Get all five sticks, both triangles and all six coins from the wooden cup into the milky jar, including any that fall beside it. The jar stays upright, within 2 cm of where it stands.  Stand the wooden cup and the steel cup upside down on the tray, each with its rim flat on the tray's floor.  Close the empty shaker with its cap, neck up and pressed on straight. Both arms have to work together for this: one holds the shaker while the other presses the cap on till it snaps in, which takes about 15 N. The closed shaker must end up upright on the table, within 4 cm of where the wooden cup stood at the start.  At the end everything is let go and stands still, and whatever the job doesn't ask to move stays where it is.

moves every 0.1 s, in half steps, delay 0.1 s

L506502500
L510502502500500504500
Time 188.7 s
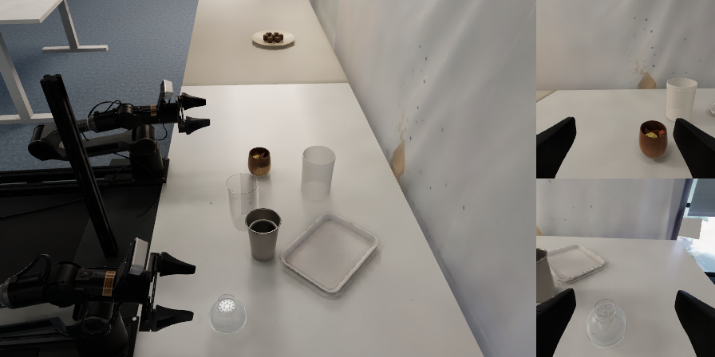C540 R461670367597524511511500401100 L450659521597508524523509403100

L524506505500500506500
L538510508500500511500
L550512509500502511500
L558518510500502511500
L564524506502506512500
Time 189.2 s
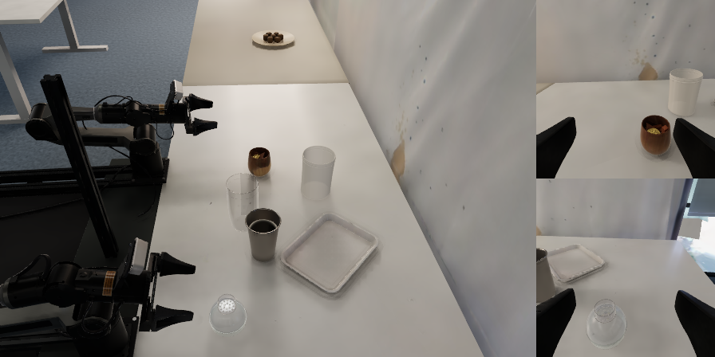C540 R461670367597524511511500401100 L456663523596517524522511403100

L566528501504508512500
L565534489503516514500
L566534481503522514500
L562532473499530513500
L559530472497532512500
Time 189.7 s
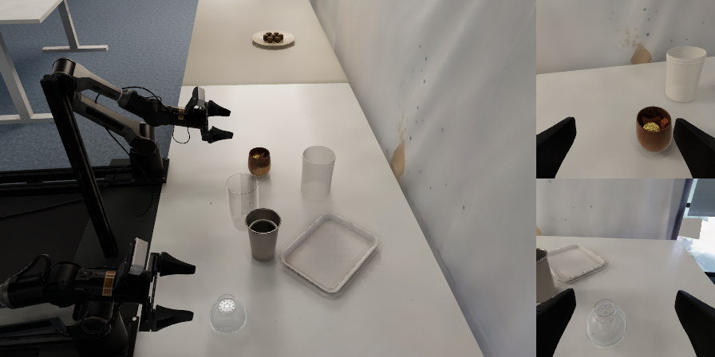C540 R461670367597524511511500401100 L468672522594530517512516402100

L554530472494536510500
L551532475493536512500
L547530480491540512500
L542530480490542513500
L527520485491530507500
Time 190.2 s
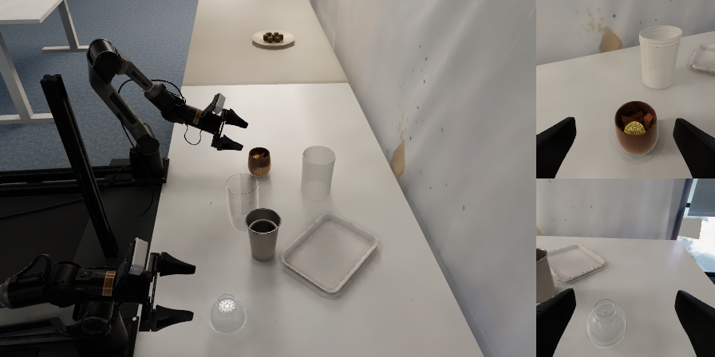C540 R461670367597524511511500401100 L478680518591541493486513402100

L522518487491528507500
L520518493490526509500
L521518496490526509500
L517516496491524507500
L514514497491520505500
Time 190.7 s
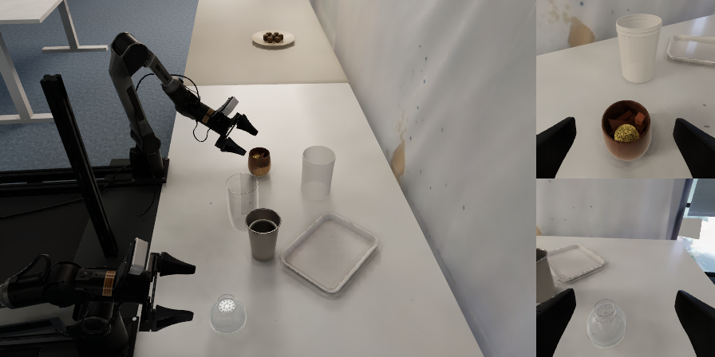C540 R461670367597524511511500401100 L483685517584547473466506406100

L513510499491518505500
L511510500491516505500
L509508499491514505500
L507508499492512503500
L503504497495508502500
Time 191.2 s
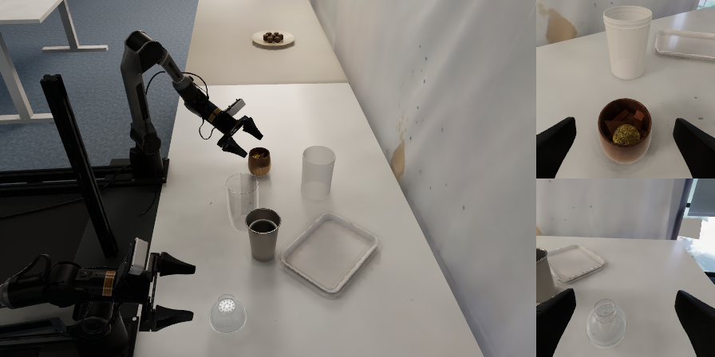C540 R461670367597524511511500401100 L485688517578549462455502411100

L500502496
L500500496
hold
hold
hold
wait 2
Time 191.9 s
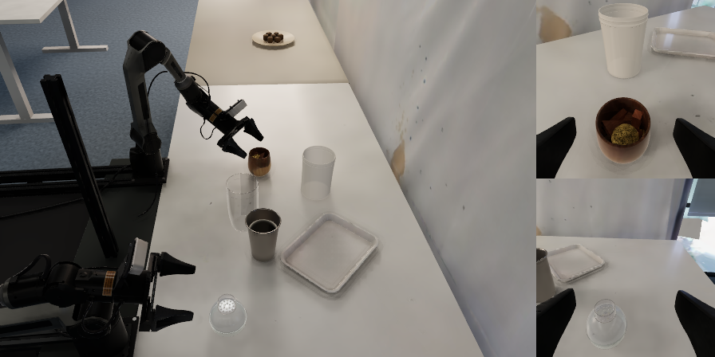C540 R461670367597524511511500401100 L485688517577549459453501412100

hold
hold
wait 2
L504504501500498500500
L508510501
L516524498503496499500
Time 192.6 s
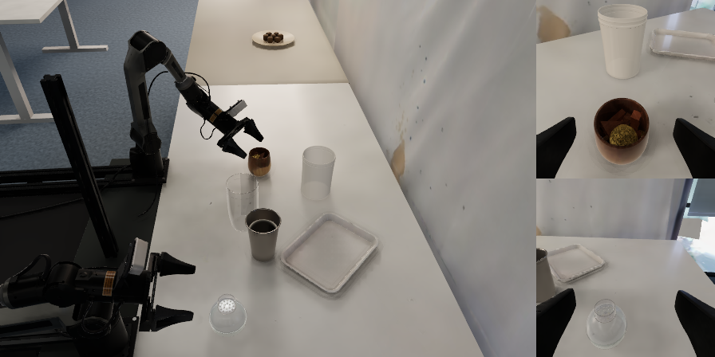C540 R461670367597524511511500401100 L485689517577549459453499412100

L521534496
L517528496
L512530498
L510532497
L509534495
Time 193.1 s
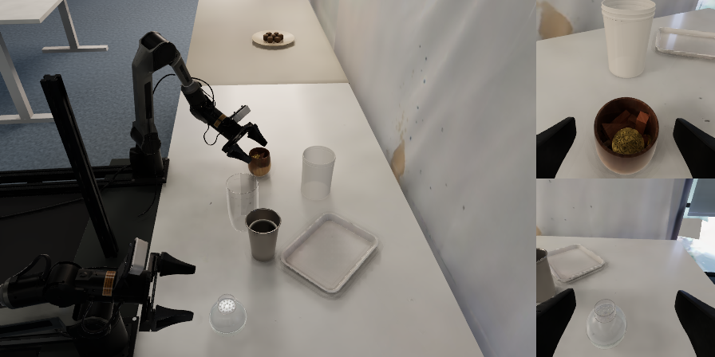C540 R461670367597524511511500401100 L488694516578548460455499411100

L507524494
L507518494
L507516494
L509516493
L509512493
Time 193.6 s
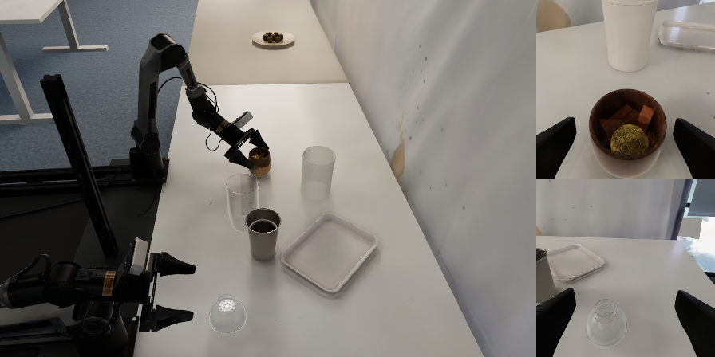C540 R461670367597524511511500401100 L490699515578549461455499411100

L509508495
L508506497
L504502500
L502498501
hold
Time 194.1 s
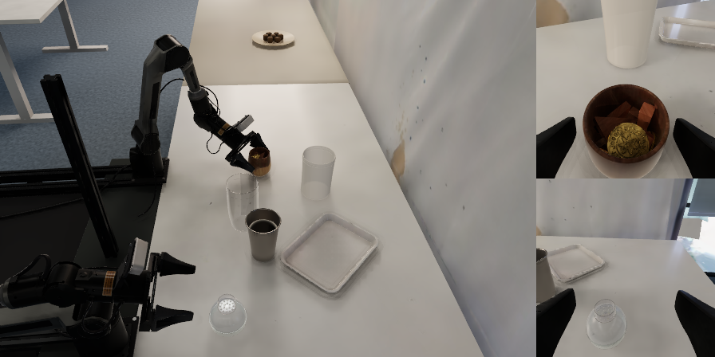C540 R461670367597524511511500401100 L490701515577550461455498410100

hold
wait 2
L501498498503500499460
L501498498503500499460
L500498500501500498460
L500498500500500500460
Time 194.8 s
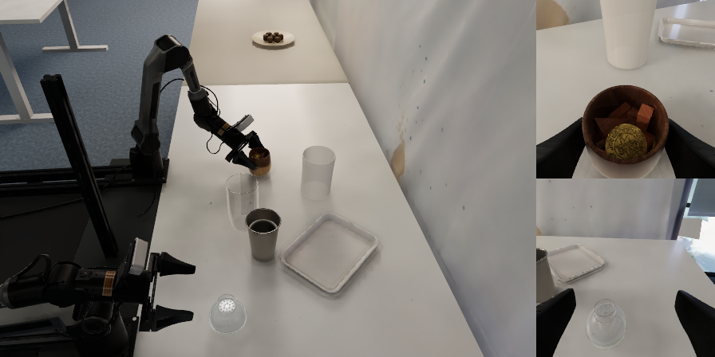C540 R461670367597524511511500401100 L490701515578549461455500411074

L500498500500500500460
L500498500500500500460
L500492500
L500486500
L505468498
L509450495
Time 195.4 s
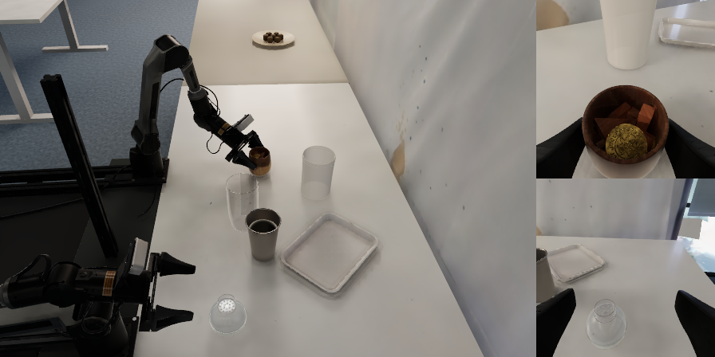C540 R461670367597524511511500401100 L490700515578549461455500411074

L519428490
L528412483
L539402479
L544396477
L544398477
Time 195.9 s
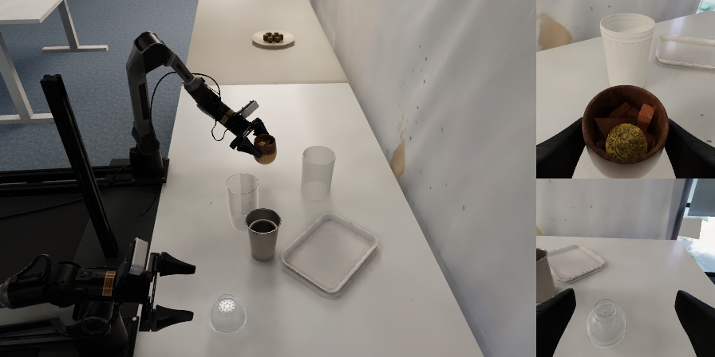C540 R461670367597524511511500401100 L496685512578549461454500411074

L541400478503498499490
L530424484
L521444491
L509474499
L503490503500496500490
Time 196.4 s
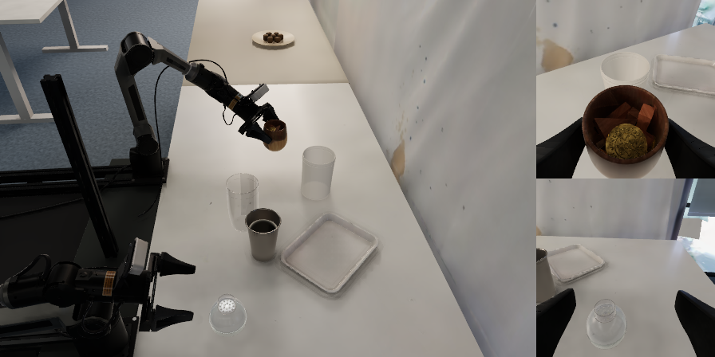C540 R461670367597524511511500401100 L502670508577549460454501411074

L502494505
L502494505
L502494505
L502494505
L502494505
L502494505
L500494504
L500494504
L500494504
L500494504
L500494504
L500494504
L501494503
L501496503
hold
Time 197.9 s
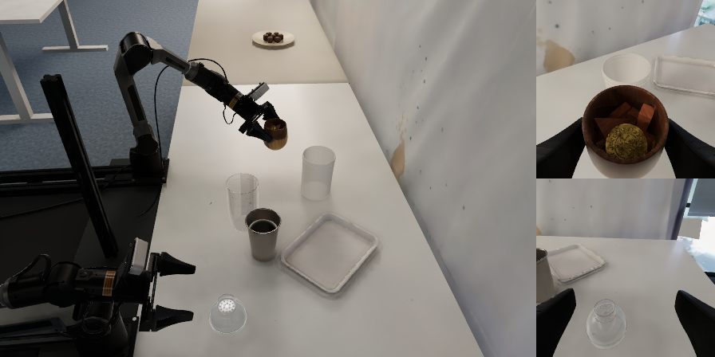C540 R461670367597524511511500401100 L503670509578549461455501411074

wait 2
L509494499501502498490
L515492500504504495490
L537482500511510489490
L557478497519516484490
L573474495526524478490
L582472494529526475490
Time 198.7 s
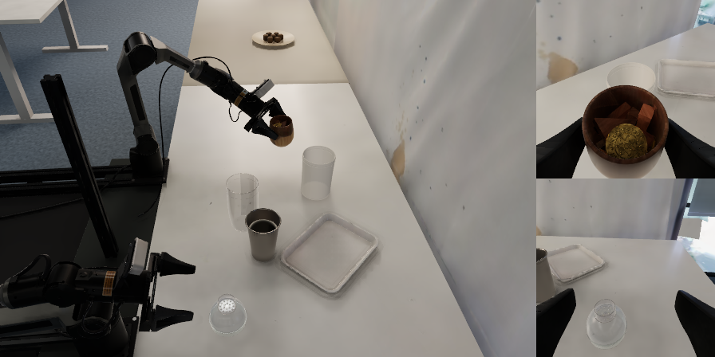C540 R461670367597524511511500401100 L509666509579547460451509413074

L561482494523522481490
L560484489524524482490
L566482485527526481490
L553488485522522483490
L558490484524524482490
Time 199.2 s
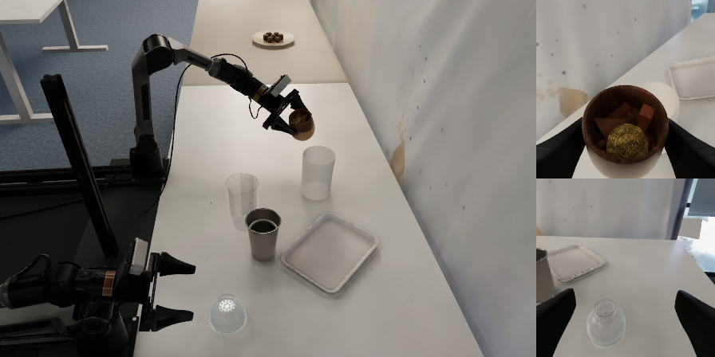C540 R461670367597524511511500401100 L523662509580542457443531424074

L566492481528526479490
L552496484522522483490
L555500481524524482490
L565504478528528479490
L575508469531532476490
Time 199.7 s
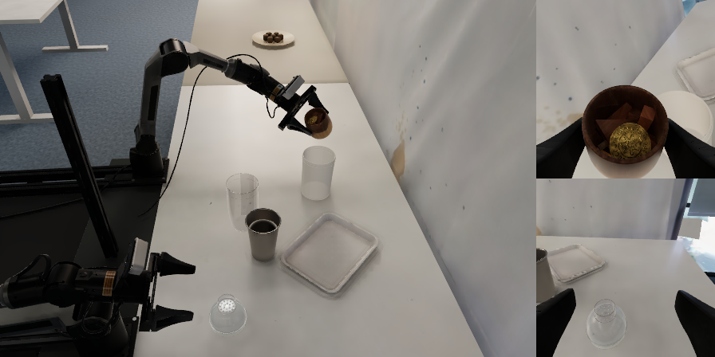C540 R461670367597524511511500401100 L535660507579539453439549438074

L572512464534534475490
R502496505501498503500 L556514462534534473490
R505492509501496507500 L543516463534532473490
R515480521506494517500 L525512469537530472490
R523464533508490523500 L514508475537528472490
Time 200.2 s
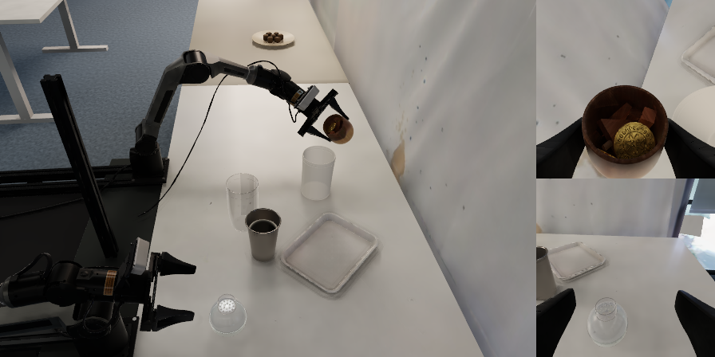C540 R461670368596527512512501401100 L548663502575537445439571464074

R538454545512488529500 L506506481537524472490
R548450553513486531500 L501504486535522471490
R539462543509488525500 L500504489529516477490
R540468546510488523500 L499504491525514480490
R544474552511486526500 L497502490523514479490
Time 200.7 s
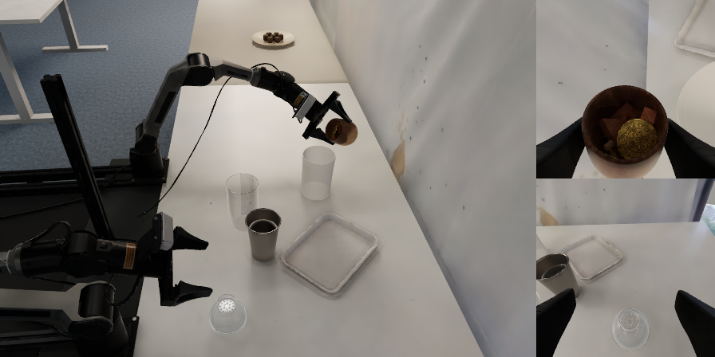C540 R468662376588543521518511402100 L549663500574536443450586490074

R546472557511484526500 L497504490523514479490
R548470562512484524500 L498504488523514479490
R550472565512484524500 L496502488523512479490
R551474568510484523500 L496502488523512479490
R534482550509488516500 L497500490517510485490
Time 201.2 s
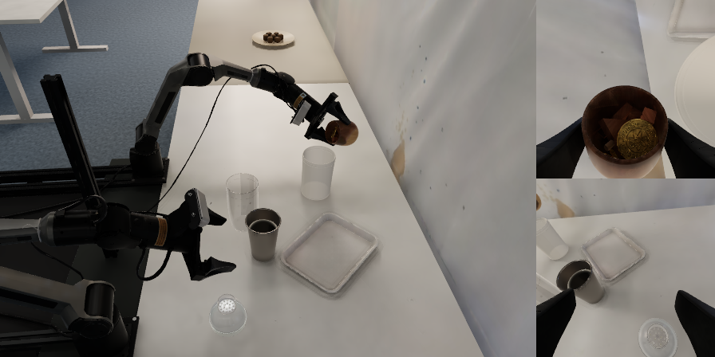C540 R478656388576555534525523406100 L549664499574536442462592508074

R533482552509488514500 L497494490517508483490
R537482560509488516500 L497492492518508481490
R545476572510486519500 L496492490522510478490
R534482555507490514500 L499490493516508483490
R534484555509490516500 L499490493516508483490
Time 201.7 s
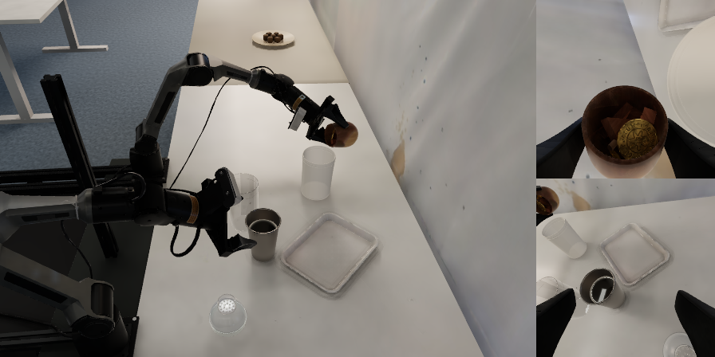C540 R487653399566561543530531410100 L548665498573535442473594522074

R538482562510488517500 L497490492518508481490
R544478573512486520500 L495490491520510478490
R532484556509490514500 L495490491516508481490
R532484556507490514500 L495490491514508480490
R533482563509488514500 L494488489515508478490
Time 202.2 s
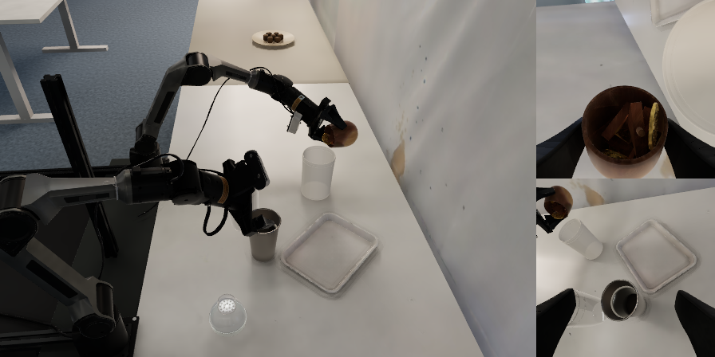C540 R495650411556565551532540414100 L548664497574533441485593534074

R541478575510486517500 L492488488517510474490
R529484557509490514500 L494488489513508479490
R529484557509490514500 L494488489513508477490
R533484563511488515500 L490488487514508475490
R539480574513486516500 L486488486516510472490
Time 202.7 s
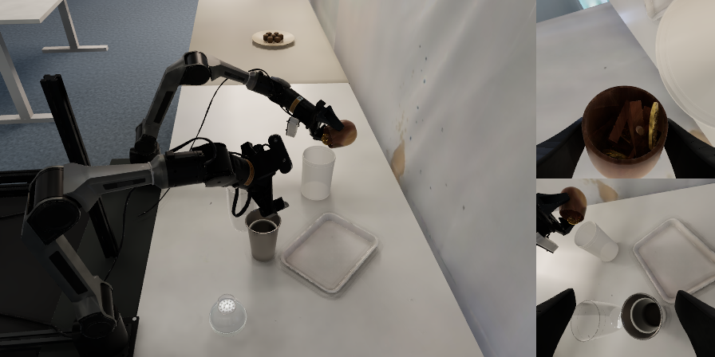C540 R503646422547567558533548419100 L547664497576529441499590544074

R527486556510490513500 L490488487511510478490
R526486558510490513500 L490488487511510477490
R531482564511488515500 L488488487513510473490
R534480572513488516500 L486490486514508469490
R529484572513486516500 L484490487518508466490
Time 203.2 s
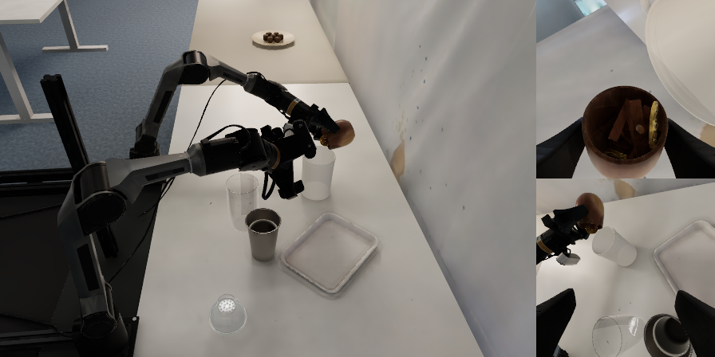C540 R511643435537566566534556425100 L545664495576523440515584552074

R520488568513488516500 L484490487518508466490
R515490560511488515500 L484490485517510468490
R506492539507492509500 L490488487511508477490
R502494529506494507500 L485490488514508471490
R503494525504494506500 L482494486519508464490
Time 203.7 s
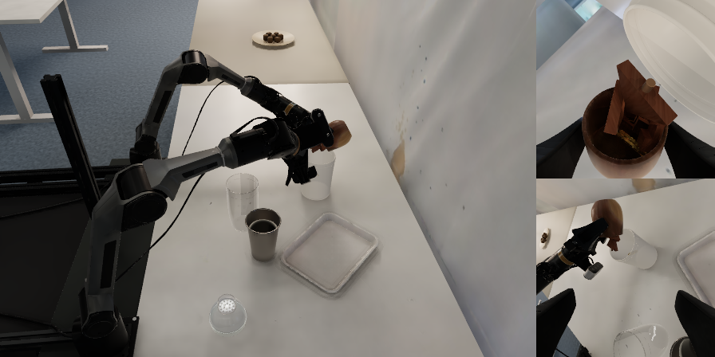C540 R516642446527563572534564431100 L543664494578516439531574560074

R506492513503496503500 L477496487524508456490
R504494501500498500500 L477498487525506454490
R499496497 L481500488520504461490
R499496497 L484504491517504468490
R499496497 L486506492513504473490
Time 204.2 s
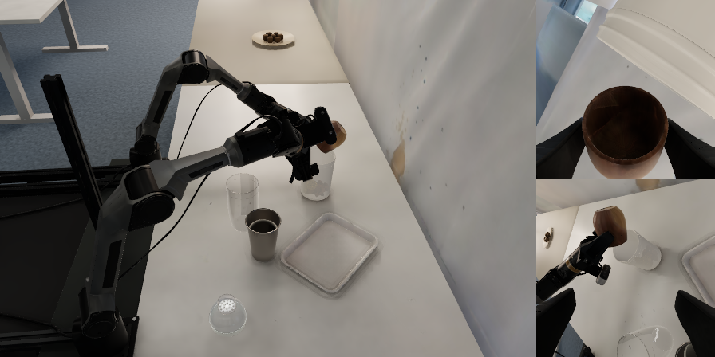C540 R517641448525563573534565432100 L540664493578506438550553568074

R499496497 L488508493511504478490
R499496497 L490508494507502483490
R499496497 L496502494504502489490
R499496497 L498496495503502493490
R501496498 L498496495
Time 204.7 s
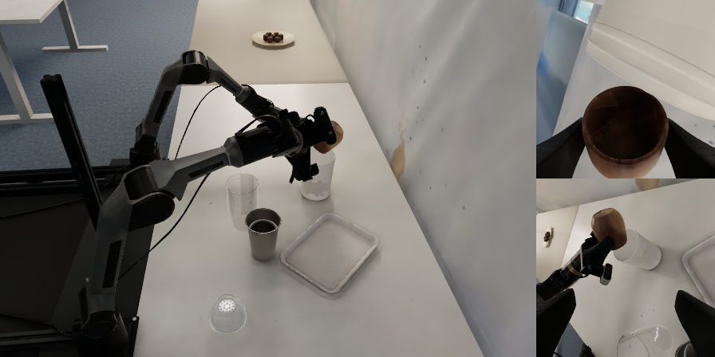C540 R517641448525563573534565432100 L538664493578501438556542571074

R501496498 L498498495
L499498493
L499498493
L498498495
L498498495
L499498493
L498498495
L498498495
L498498495
L498498495
L499498493
L500498496
L500500496
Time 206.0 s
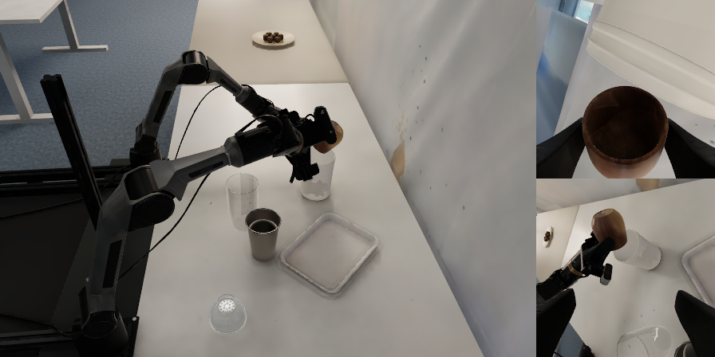C540 R517641448525563573534565432100 L538664493578500438556542571074

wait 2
L496496488503504499490
L490492481505506498490
L480482460512512496490
L470472441519518495490
L459470425524522494490
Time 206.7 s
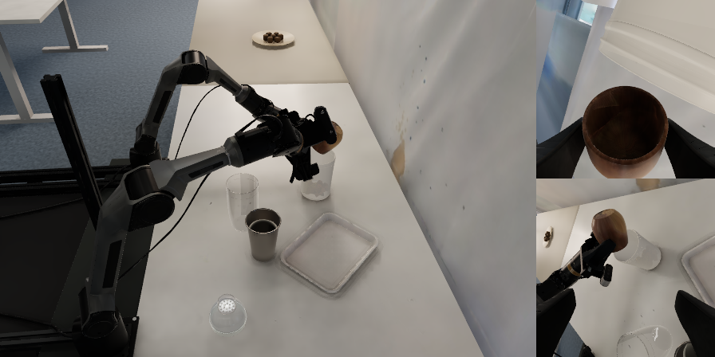C540 R517641448525563573534565432100 L537662489576501435560539570074

L454474421527524496490
L461484437522518498490
L461490437524518499490
L461490437524516499490
L465492443522516500490
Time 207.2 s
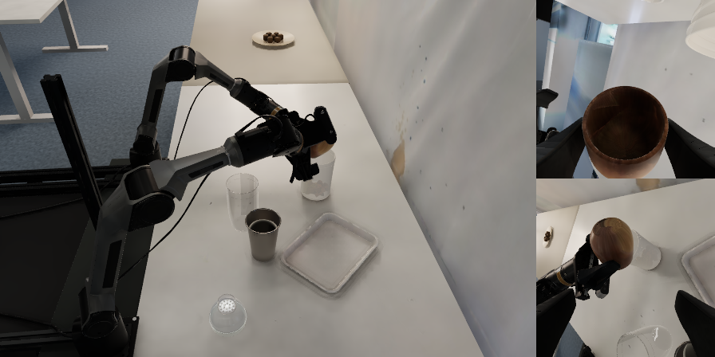C540 R517641448525563573534565432100 L529656475565508425572525565074

L467490448520514499490
L473490459516510498490
L479486466515508495490
L485486473512506496490
L487488478512504496490
